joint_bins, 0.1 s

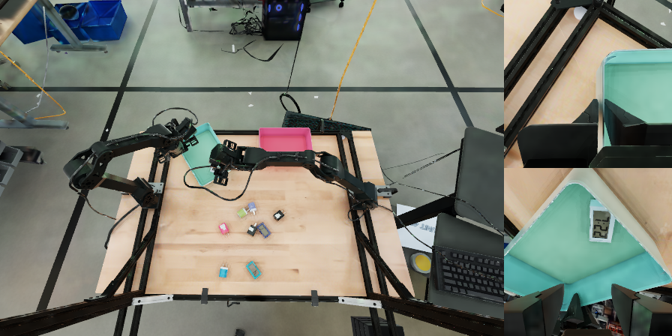R joints -8 141 124 -30 14 -7, 143 162 122, 35 61 -71, -94 22 -27, 44. L joints 48 78 46 -49 -23 -74, 217 342 95, 36 18 -92, 54 -84 5, 3. Camera -251 6 929, 42 1 -91, 1 -100 -1

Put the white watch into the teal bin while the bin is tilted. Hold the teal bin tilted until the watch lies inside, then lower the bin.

128 128 128 128 128 128 143 133 130 127 131 134 132 0
